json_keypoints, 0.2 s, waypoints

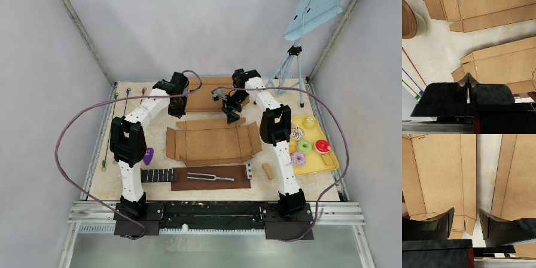R 442 -88 68, -18 58 -79, 98 1 -21, 63. L 416 144 121, 36 -6 -93, -17 -98 0, 0. Camera -162 0 960, 50 4 -87, 1 -100 -4
{"right": {"points": [463.1, -158.2, 163.2, 401.5, -88.6, 76.7, 482.7, -87.9, 59.3]}, "left": {"points": [372.8, 151.1, 233.0, 414.7, 134.0, 121.4, 418.2, 153.7, 121.5]}}

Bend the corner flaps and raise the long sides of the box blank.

{"right": {"points": [456.3, -153.7, 147.1, 398.3, -86.6, 54.1, 489.9, -81.9, 45.9]}, "left": {"points": [372.4, 151.0, 232.9, 414.7, 134.0, 121.4, 418.2, 153.7, 121.5]}}
